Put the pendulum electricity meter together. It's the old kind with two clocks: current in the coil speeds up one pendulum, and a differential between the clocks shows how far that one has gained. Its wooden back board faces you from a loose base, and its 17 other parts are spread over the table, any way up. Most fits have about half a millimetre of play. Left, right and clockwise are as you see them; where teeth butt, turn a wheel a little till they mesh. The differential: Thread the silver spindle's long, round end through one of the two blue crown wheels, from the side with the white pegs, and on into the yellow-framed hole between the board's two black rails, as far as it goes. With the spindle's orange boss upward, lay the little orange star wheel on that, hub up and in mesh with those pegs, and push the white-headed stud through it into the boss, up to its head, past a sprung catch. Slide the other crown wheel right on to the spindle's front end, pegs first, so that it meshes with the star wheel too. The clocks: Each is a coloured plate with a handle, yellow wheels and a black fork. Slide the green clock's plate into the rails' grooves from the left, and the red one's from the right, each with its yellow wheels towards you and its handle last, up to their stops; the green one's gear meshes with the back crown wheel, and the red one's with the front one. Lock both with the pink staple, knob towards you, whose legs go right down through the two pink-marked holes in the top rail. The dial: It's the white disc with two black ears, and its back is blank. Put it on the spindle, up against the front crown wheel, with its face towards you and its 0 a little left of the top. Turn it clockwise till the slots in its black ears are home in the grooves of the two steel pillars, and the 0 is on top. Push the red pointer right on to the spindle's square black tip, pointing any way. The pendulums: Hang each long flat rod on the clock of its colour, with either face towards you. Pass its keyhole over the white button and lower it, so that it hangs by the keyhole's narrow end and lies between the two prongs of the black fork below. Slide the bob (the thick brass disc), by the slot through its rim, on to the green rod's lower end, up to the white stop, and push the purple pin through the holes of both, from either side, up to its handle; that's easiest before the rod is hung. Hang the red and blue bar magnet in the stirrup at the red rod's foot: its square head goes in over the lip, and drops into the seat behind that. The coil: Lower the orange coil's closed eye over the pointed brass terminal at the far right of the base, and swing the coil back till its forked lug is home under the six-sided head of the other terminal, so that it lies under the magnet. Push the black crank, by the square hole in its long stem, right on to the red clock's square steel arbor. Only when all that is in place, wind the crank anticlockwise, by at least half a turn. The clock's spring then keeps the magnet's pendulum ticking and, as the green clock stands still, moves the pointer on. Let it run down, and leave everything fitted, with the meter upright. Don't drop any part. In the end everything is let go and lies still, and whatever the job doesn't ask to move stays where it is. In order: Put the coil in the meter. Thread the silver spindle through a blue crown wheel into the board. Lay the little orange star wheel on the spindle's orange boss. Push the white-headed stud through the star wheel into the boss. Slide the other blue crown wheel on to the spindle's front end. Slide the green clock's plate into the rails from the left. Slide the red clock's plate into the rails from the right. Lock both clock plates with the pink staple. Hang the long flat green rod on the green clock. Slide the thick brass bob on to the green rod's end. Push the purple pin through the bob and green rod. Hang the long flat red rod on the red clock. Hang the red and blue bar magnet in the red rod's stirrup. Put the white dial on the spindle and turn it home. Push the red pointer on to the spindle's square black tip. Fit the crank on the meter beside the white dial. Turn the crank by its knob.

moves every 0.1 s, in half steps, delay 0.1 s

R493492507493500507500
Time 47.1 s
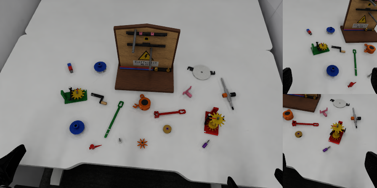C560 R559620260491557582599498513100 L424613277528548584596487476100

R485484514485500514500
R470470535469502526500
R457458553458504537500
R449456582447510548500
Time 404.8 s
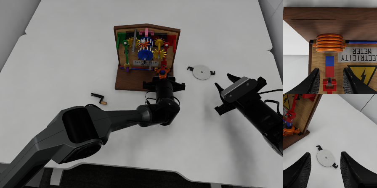C560 R562631332476539589576451542046 L520660353505546589400500506028

R555550617479490404536 L417478459464482464500
R546552608474486404523 L398498487457478452500
R537554601470482407509 L394508501454474449500
R528556590464478409500 L401510501456474446500
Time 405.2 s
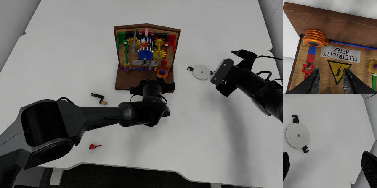C560 R571639351495556582537424554091 L508655347507559581402518495028

R519558582460476414500 L411508494458474442500
R505562568457470416500 L420500489461472440500
R496564557451466421500 L426496484463472438500
R484566542446464429500 L423486480466468429500
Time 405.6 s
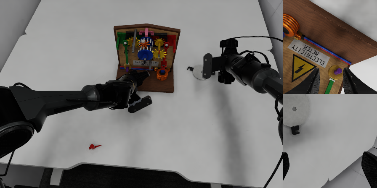C560 R574649364515570570492431572091 L490655348513572568413542472028

R477566533444462432500 L421478476468464423500
R464568518439458438500 L417466473469458417500
R457570509437456442500 L418456469470454413500
R455564497441458454500 L427454462475456416500
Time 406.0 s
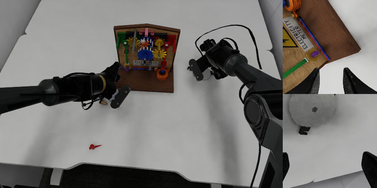C560 R570661370529581551454465582091 L475652345528574561444564448028

R459560488446462462500 L437452459479458420500
R473548489463474474500 L451460453475462420500
R487538493476484484500 L458464448469462417500
R496522496489494493500 L468466445466464413500
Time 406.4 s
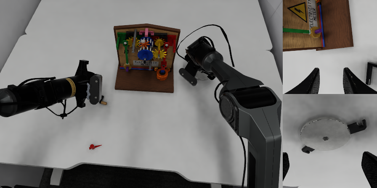C560 R564670369536586536434496575091 L463645339543566561490571430028

R498508498494498497500 L474464443466466411500
L476454448470464409500
L475446454472462407500
L472436461478462404500
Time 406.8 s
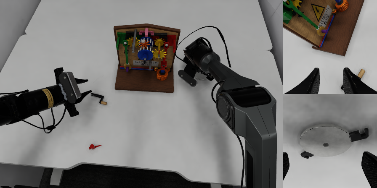C560 R564672370537587534433499574091 L457640330557554561535552422028

L466430465481462403500
L467430469486468411500
L469430475491472420500
L476444481496480440500
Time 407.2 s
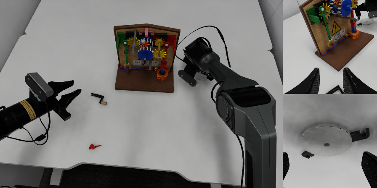C560 R564672369537587533433500574091 L451632325564532570568518429028

L482454484499484456500
L491470491501492472500
L495480494502496484500
L500486496503498490500
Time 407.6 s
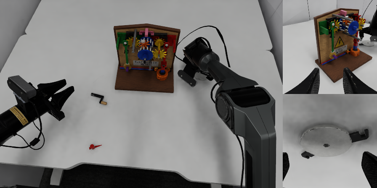C560 R564672369537587533433500574091 L448626323563521574576502435028

L500490496503498492500
L502490496503498494500
L502490496503500494500
L502492498
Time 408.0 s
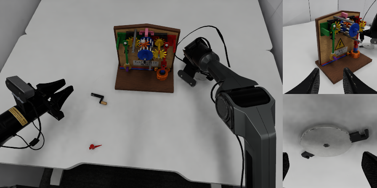C560 R564672369537587533433500574091 L448626323563519575577500436028

L502494498
hold
hold
hold
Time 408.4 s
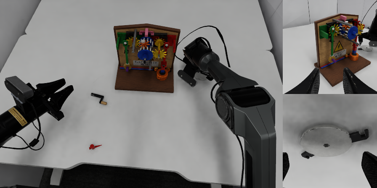C560 R564672369537587533433500574091 L448625323564517575576500435028

R507510505
R511518509
R515522510
R515520510502498500500
R515512510
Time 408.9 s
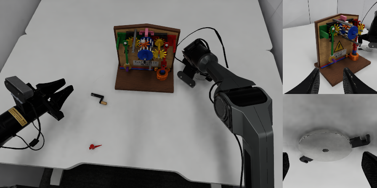C560 R564675370537587532433502574091 L448625323564517575576500435028

R515510510
R515512510
R515514512
R516514514
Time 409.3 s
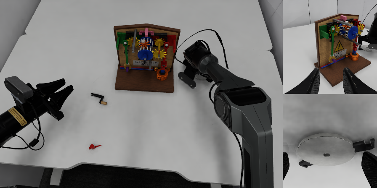C560 R565677370537587532433501574091 L448625323564517575576500435028

R515510510
R513508507
R511502505
R511502505
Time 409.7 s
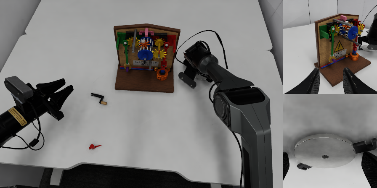C560 R565678371537587533433501574091 L448625323564517575576500435028

R511502505
R511502505
R508502503
R506500501
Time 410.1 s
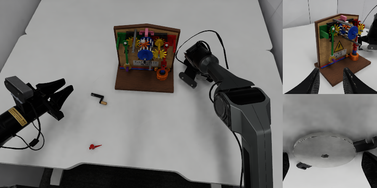C560 R566678372537587533432500574091 L448625323564517575576500435028

hold
hold
hold
hold
R500502498500500500460
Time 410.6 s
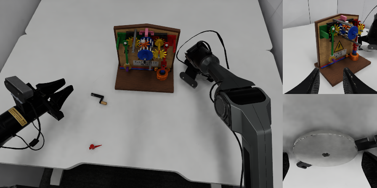C560 R567678372537587534432500574091 L448625323564517575576500435028

R500502498500500500460
R500502498500500500460
R500502498498500500460
R500502498498502500460
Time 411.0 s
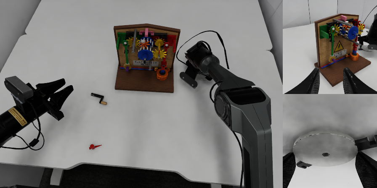C560 R567678372537586534432500573075 L448625323564517575576500435028

R500500498498500500460
hold
hold
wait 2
R500478500 L518496498500508502500
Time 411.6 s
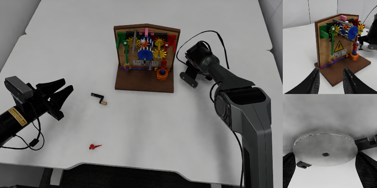C560 R567678372537587534432500573075 L448625323564517575576500435028

R500456500 L534494496500516504500
R506414503508502499490 L568482493503532510500
R511374509518500498490 L595474490504544516500
R518340514538498498490 L626468478507556523500
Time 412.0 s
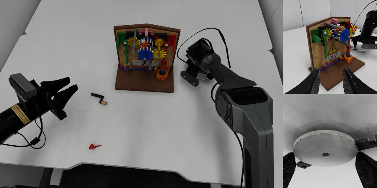C560 R567673372537587533432501573075 L454622322571517569569503428028

R522330514550496497490 L643464468511562529500
R515340508558490500490 L641460461515560531540
R504350504561484503490 L632460457517554528540
R477366488558474512490 L609466464517540524540
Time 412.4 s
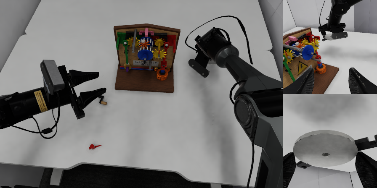C560 R570649372536576553429485569075 L477614317588522543539518410052

R453378479554466516490 L592472472516530520525
R410392468549454527490 L567488487511518513512
R377404463546444531490 L552500500507508509500
R351410458542438536490 L531506507503502506500
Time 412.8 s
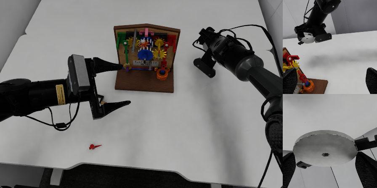C560 R563632368518562577421462548075 L491609311592527528520529406086

R340414457540436538490 L517506508
R335418441534434539490 L507502509
R335422429530434539490 L505502510
R343432408522434540490 L505500510
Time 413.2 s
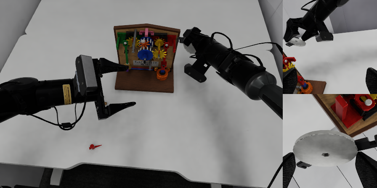C560 R540622361480546587420441513075 L493609311592528527519529406086

R350440394514434539490 L505500510
R362450376506434536490 L503500508
R370458363500434534490 L502502504
R386468359493438531490
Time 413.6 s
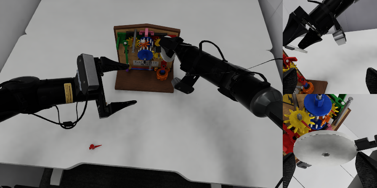C560 R519614346444533576434427483075 L494609312592529528519530406086

R400476360489442527490
R422482376486450522490
R440486388488456517490
R458488414489468513490
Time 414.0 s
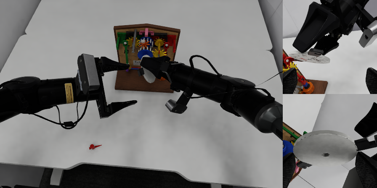C560 R505612326421527555451418471075 L494610312592529528519530407086

R469488433491476511490
R479488456495484509490
R485490471497490506490
R488490479496494504490
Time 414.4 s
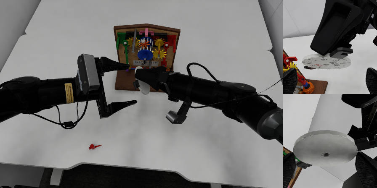C560 R501611318415526546457415469075 L494610312592529528519530407086

R490490483498494504490
R490490483498494504490
R492490485498496504490
R493492487
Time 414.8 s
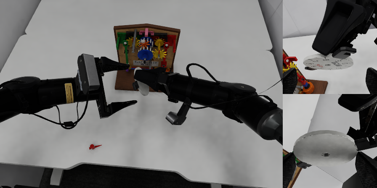C560 R501611318414526545458415469075 L494610312592529528519530407086

R495496490
R498498496
hold
hold
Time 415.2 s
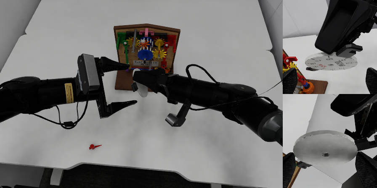C560 R500610316413525543460414469075 L494610312592529528519530407086

hold
L510502503
L519504506
L523504508
L521504508498500500500
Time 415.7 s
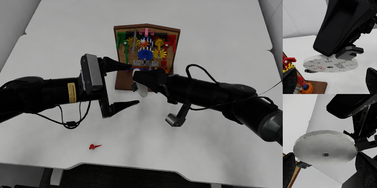C560 R500610316413525543460414469075 L496610313592529528519530406086

L513502507
L511502505
L513502505
L515502504
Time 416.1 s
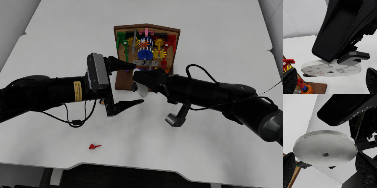C560 R500610316413525543460414469075 L499611314592529527519529406086

L515504506
L511502505
L504500504
hold
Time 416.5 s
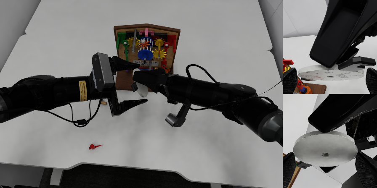C560 R500610316413525543460414469075 L501612314592529527519529406086

hold
hold
L500498500502500500460
L500498500502500500460
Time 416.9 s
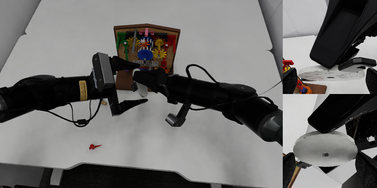C560 R500610316413525543460414469075 L501612314592529527519529406081

L500500500500500500460
L500500500500500500460
L500500500500500500460
hold
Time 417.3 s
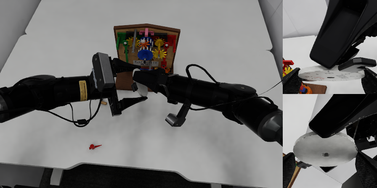C560 R500610316413525543460414469075 L501612314592529527519529406075

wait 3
R500500500500500500516
R500500500500500500516
R500500500500500500514
hold
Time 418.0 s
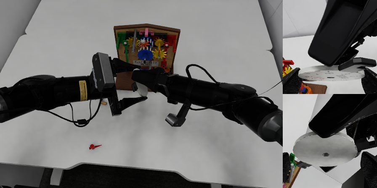C560 R500610316413525543460414469089 L501612315592529528519529406075

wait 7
R510500499498502500500
R522500498496504502500
R530502497487508507500 L496498500487496493490
R534508496479512510500 L490496499474494487490
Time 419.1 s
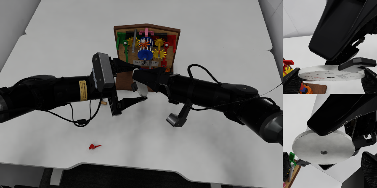C560 R501609316414524544460413470090 L501612315592529528519529406075

R546514499462520522500 L503502506449488473490
R556518500449528530500 L517510508428486464490
R566522501438536541500 L526516519417482455490
R571522502433542548500 L527518527412478453490
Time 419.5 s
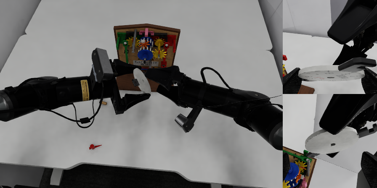C560 R508611315416524549469405493090 L503612316593524527527501404075

R573522502431544554500 L524520538414476451490
R572522500434544557500 L522520540414474451490
R572522498436544561500 L517526544416474449490
R572522496436544563500 L513528549418472449490
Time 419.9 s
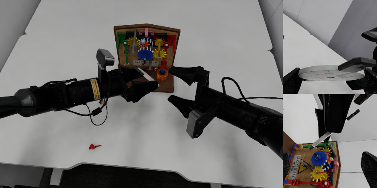C560 R520615315424522561499406533090 L507617323593514533535450421075

R570520494439544565500 L506534556420468448490
R570522492441546567500 L501538560422466448490
R569522488445546568500 L491544565426462448490
R569524488447546570500 L485548570430460447490
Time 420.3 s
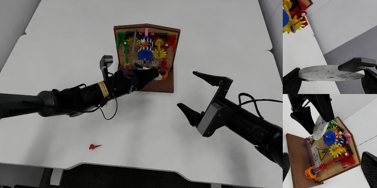C560 R531618314434520572541428557090 L508625332588508546529413460075

R569522484451546572500 L483542564444464452490
R569522483454546573500 L482534558455468459490
R562522481461542569500 L487516548475478471490
R558520482467540564500 L490502541486488481490
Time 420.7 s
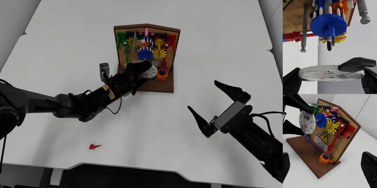C560 R542622311447518583577468556090 L505635342578508562513401496075

R543516485475530549500 L497490525497496490490
R533510490484524536500 L496486515501498494490
R519506494490514521500 L497490506
R512502497497508510500 L496492504
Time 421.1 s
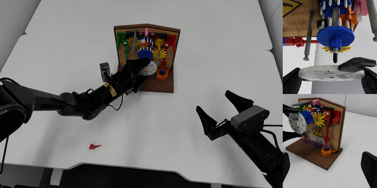C560 R548624309457518589590497544090 L505635345576507564508400501075

R506502499 L496492504
R504502500 L496492504
L496492504
R502504500 L498492502
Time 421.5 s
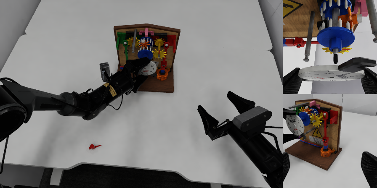C560 R549624309459517590591500542090 L505635346576507565508400501075

R502504500 L500492502
L500494500
hold
hold
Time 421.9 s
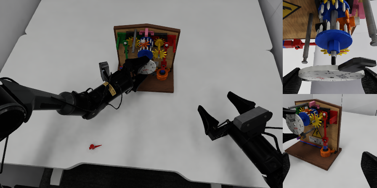C560 R549624309459517590591500541090 L504635346576506565507400500075

hold
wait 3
L500500504
L501498508
L501498512
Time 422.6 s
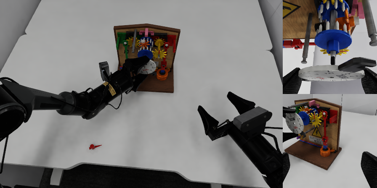C560 R549625309459517590591500541090 L504634346576505565507400500075

L502500514
L501504510
L500510504
L502514502
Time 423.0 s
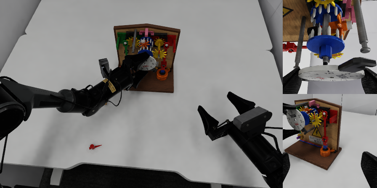C560 R549625309459517590591500541090 L505632348576503565505400498075

L502514502
L502514500
L500514500
L500510500
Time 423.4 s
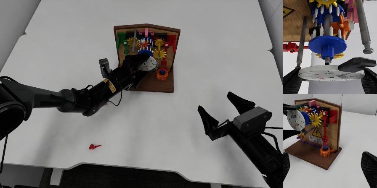C560 R549625309459517590591500541090 L505633348576504565506400499075

L500506500
hold
hold
hold
